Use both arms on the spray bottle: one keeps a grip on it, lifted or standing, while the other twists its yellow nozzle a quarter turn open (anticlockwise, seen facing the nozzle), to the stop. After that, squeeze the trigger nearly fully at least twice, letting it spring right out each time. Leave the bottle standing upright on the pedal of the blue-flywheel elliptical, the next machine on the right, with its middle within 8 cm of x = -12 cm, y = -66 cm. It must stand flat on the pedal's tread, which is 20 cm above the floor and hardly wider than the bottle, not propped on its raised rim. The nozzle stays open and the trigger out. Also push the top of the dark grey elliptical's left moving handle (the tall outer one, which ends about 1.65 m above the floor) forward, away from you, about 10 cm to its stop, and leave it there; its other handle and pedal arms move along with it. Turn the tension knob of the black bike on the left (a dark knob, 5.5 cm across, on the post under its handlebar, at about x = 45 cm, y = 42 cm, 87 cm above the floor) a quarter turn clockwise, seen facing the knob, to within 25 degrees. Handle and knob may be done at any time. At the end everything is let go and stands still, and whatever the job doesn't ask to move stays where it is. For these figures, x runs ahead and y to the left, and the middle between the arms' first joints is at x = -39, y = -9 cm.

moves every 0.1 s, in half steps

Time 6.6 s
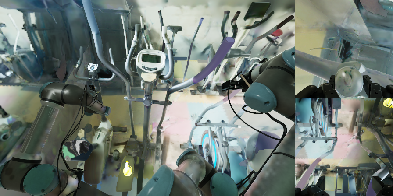C550 R604623364503588547400502504087 L373762492484557581479418554055

L500502500485558582500
L500502500480572602500
L500502500477578612500
L500502500476584618500
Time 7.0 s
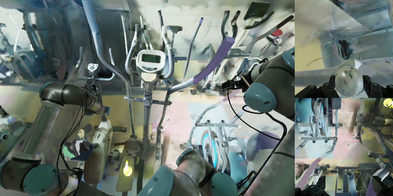C550 R604623364503588547400502504087 L374762492484557581526424559055

L500502498476584622500
L500502498476586622500
L500502498476586624500
L500502498479576608500
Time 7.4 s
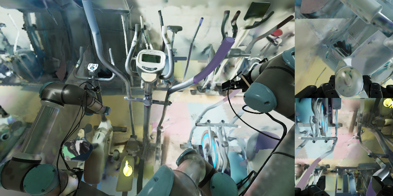C550 R604623364503588547400502504087 L374762492484557581577457546055

L500502498482566594500
L500502498487546565533
L500502498491528543533
L500502498496516522533
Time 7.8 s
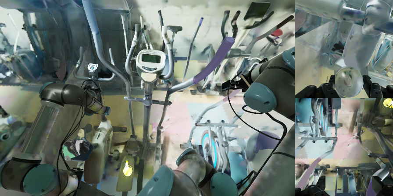C550 R604623364503588547400502504087 L374762492484557581595486529063

L500502498499508512532
L500502500498504506517
hold
hold
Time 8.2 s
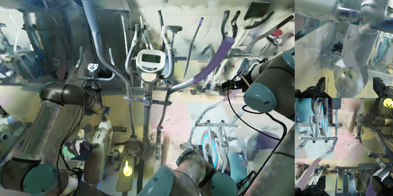C550 R604623364503588547400502504087 L374762492484557581596490526088

hold
hold
hold
hold
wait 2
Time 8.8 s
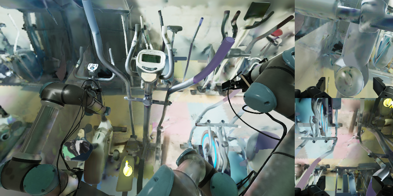C550 R604623364503588547400502504087 L374763492484557581596490526088

L507500491502500498500
L523502468501504492500
L548504430503508486500
L577502385502514476500
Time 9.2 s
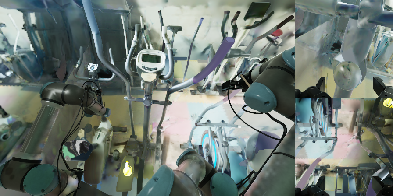C550 R604623364503588547400502504087 L377763488486557581596488525088

L602490343502520470500
L618480304501524462500
L626464273499526458500
L597466317499520466500
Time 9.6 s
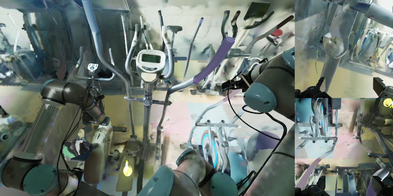C550 R604623364503588547400502504087 L390762467502558582595474517088

L592454306497522466500
L584444304497522468500
L580434301495522468500
L571432314496520470500
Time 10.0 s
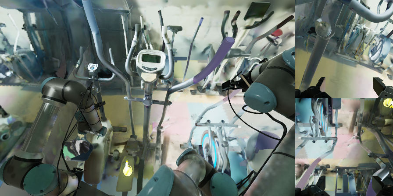C550 R604623364503588547400502504087 L400757444517558580592461509088

L554440353496516476500
L536456401497510484500
L521472442499506490500
L512484469500504494500
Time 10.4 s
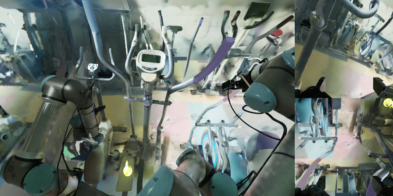C550 R604623364503588547400502504087 L405752430525557578589454505088

L505490486
L503494494
L502494496
L500496498
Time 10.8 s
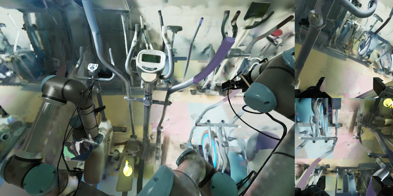C550 R604623364503588547400502504087 L406751428527557578588453504088

hold
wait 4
R496508504
R489528513496500504500
R472562528493500509500
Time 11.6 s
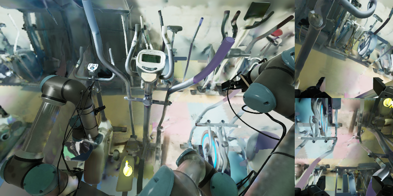C550 R604624364503588547400501504087 L406750428527557578588453504088

R451606544485500515500
R422650557479498518500
R389692561474498520500
R352730556468498521500
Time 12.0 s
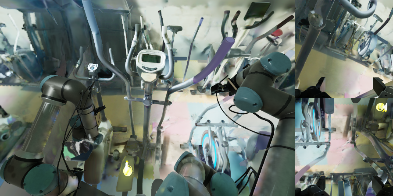C550 R598636370497591541400495503087 L406750428527557578588453504088

R375688540473500516500
R349708520471500512500
R325728494469500509500
R357684488474500506500
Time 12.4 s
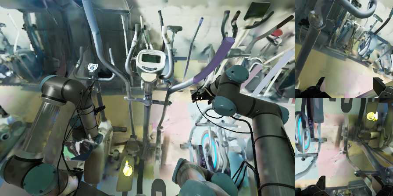C550 R578665375490595528401489504087 L406750428527557578588453504088

R332708460470500502500
R317720427468500499500
R354676434474500498500
R344690402473500494500
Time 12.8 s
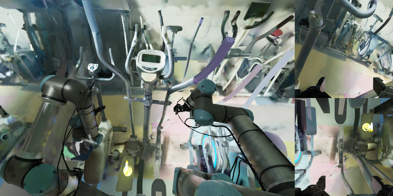C550 R558689369490598516401488506087 L406750428527557578588453504088

R349692374473500490500
R383650391479500492500
R387652369481500490500
R402644360483498487500
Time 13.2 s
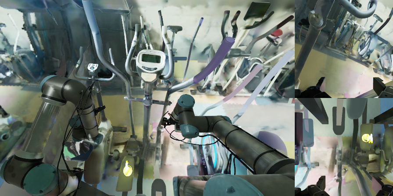C550 R544707357492599508401492507087 L406750428527557578588453504088

R414636353485498485500
R430618361487498485500
R453588387489500489500
R472558424493500493500
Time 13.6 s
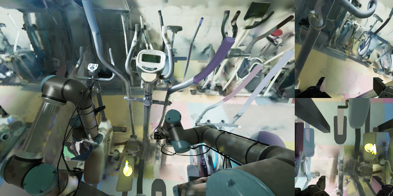C550 R533723341498600501400498506087 L406750428527557578588453504088

R484534455496500494500
R492518477
R497508488
R500504494
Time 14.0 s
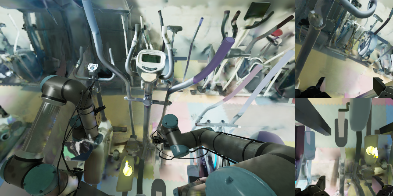C550 R532727335500600500400500506087 L406750428527557578588453504088

hold
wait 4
R496500504
R489502515
R478506530
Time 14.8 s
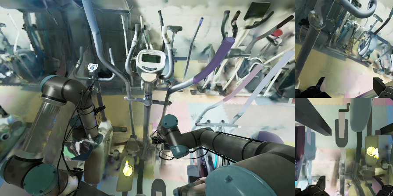C550 R531727335501600499400501506087 L406750428527557578588453504088

R462512551
R446520571
R425534588
R406550604
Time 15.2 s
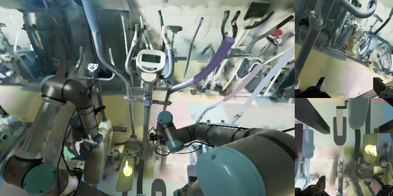C550 R527729341501600499400501506087 L406750428527557578588453504088

R387570614
R369594619
R351622619
R337650614
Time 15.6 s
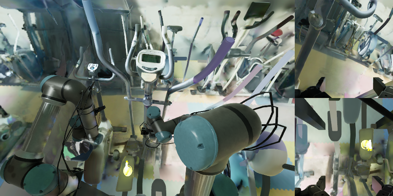C550 R511740357501600499400501506087 L406750428527557578588453504088

R324680601
R361648572
R358670556
R355694538
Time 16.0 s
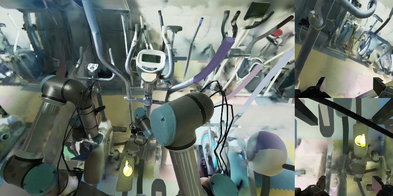C550 R492759367501600499400501506087 L406750428527557578588453504088

R343732523
R375690512
R375714494
R379732474
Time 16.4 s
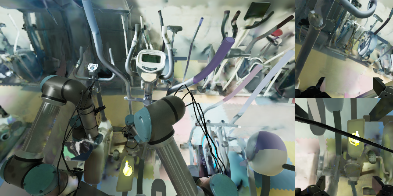C550 R478781369501600500400501506087 L406750428527557578588453504088

R406686474
R406710456
R413728437
R433682445
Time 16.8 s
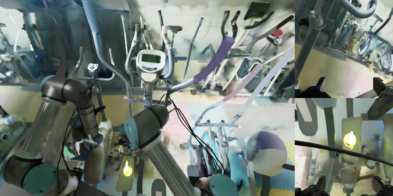C550 R464809364501600500400501506087 L406750428527557578588453504088

R438702429
R447708416
R454720401
R465722394
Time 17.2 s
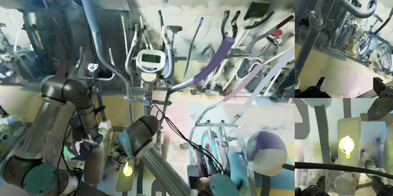C550 R458834355501600500400501506087 L406750428527557578588453504088

R477706394
R488680403
R495646416
R499606438
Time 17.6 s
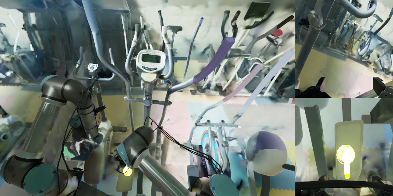C550 R456856343501600500400501506087 L406750428527557578588453504088

R499568460
R498538476
R499520488
R498508494
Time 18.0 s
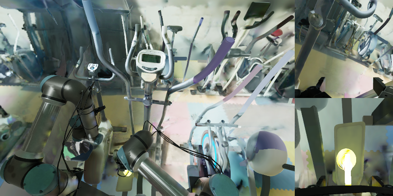C550 R456862340501600500400501506087 L406750428527557578588453504088

R498504498
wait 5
R498526500
R496586502
R498642500
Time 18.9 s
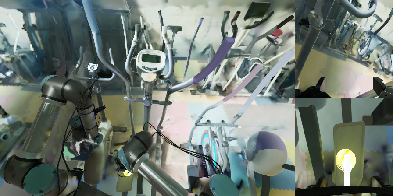C550 R455867339500600500400501506087 L406750428527557578588453504088

R500654498
R502624498
R504582498
R502544498
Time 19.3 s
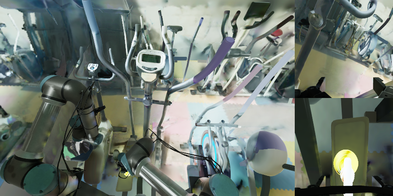C550 R455882339501600500400501506087 L406750428527557578588453504088

R502522498
R502510500
hold
hold
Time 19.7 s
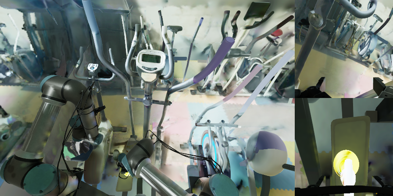C550 R455885339501600500400501506087 L406750428527557578588453504088

hold
R500496500
R500496500
R500496500
R496496502
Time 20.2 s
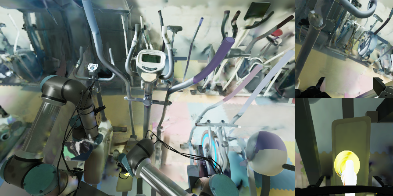C550 R456885339501600499400501506087 L406750428527557578588453504088

R496496504
R496498502
hold
hold
hold
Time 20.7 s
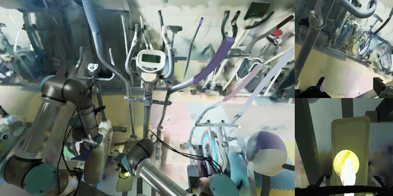C550 R455884339501600499400501506087 L406750428527557578588453504088

R500500500500500500460
R500498500500500500460
R500500500500500500460
hold
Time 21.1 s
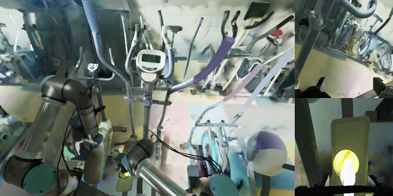C550 R455884339501600500400501506068 L406750428527557578588453504088

R500500500500500500460
R502500500500500500460
R502500500500500500460
R502500500500500500460
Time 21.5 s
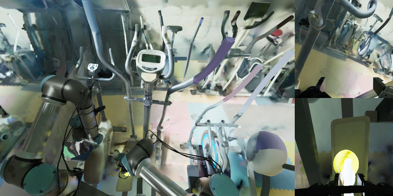C550 R455884339501600500400501506032 L406750428527557578588453504088

R502474500500492500462
R500446500500486500474
R512404505500472500474
R523368508500462500474
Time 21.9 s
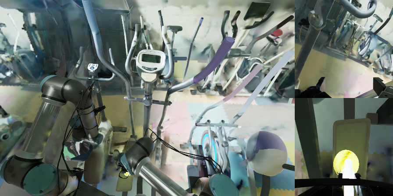C550 R456878339501600499400501501025 L406750428527557578588453504088

R560358517500454500490
R592360525500448500490
R623368532500446502490
R602404526500458502490
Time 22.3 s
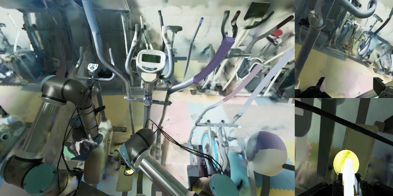C550 R465862342501600500402501480025 L406750428527557578588453504088

R613408529500456502490
R619410530500456500490
R633402533500452500490
R645396536500448500490
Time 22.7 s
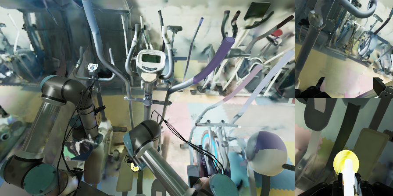C550 R477853345500600500406500465025 L406750428527557578588453504088

R615418529500460500490
R619416530500458500490
R623414530500456500490
R635406535500452500490
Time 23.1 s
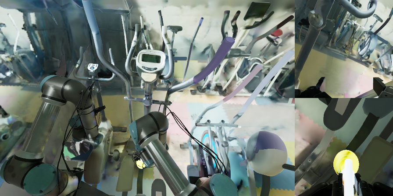C550 R494840349500600499416500446025 L406750428527557578588453504088

R647398536500448500490
R615420529500458500490
R619418528500458500490
R604426526500462500490
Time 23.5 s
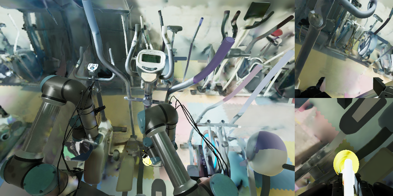C550 R508831352500600499427500432025 L406750428527557578588453504088

R600430526500464500490
R576446520500454500490
R549464512500444500490
R529480508500416502490
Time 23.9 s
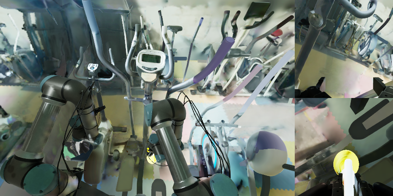C550 R519823355501600499440500420025 L406750428527557578588453504088

R514490505500390502490
R506496503500368502490
R502498502500354500490
R500500500500366500490
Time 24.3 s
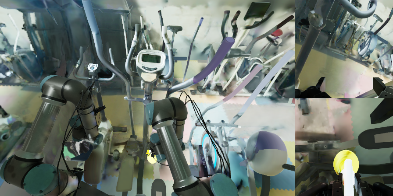C550 R520822356500600500490500401025 L406750428527557578588453504088

R500500500500382500490
R500500500500418500490
R500500500500448500490
R500500500500472500490
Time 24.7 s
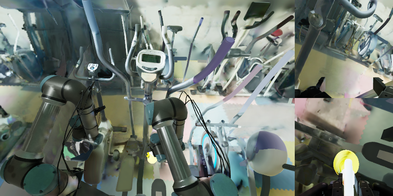C550 R521822356500600500528500404025 L406750428527557578588453504088

R500500500500486500490
R500500500500494500490
hold
hold
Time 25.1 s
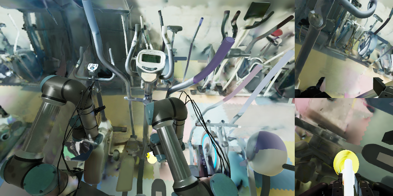C550 R521822356500600500533500406025 L406750428527557578588453504088

hold
hold
L512504503
L543516509503502494500
L594536516505506486500
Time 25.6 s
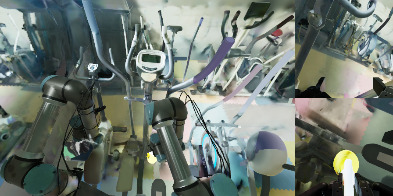C550 R521822356500600500533500405025 L408751429527556578588452504088

L654562517508510473500
L715590508509516463500
L770616484508522451500
L723598480507518459500
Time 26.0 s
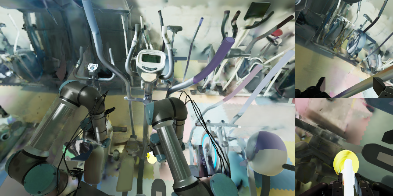C550 R521822356500600500532500405025 L430760430539549578580441497088

L748616446504522452500
L681586451501518464500
L714610412498524454500
L736632366495530444500
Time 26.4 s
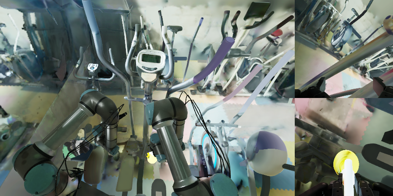C550 R521822356500600500532500405025 L457772424554540574568427490088

L693610382494526452500
L705630335489530445500
L644596368491524459500
L648612323486530451500
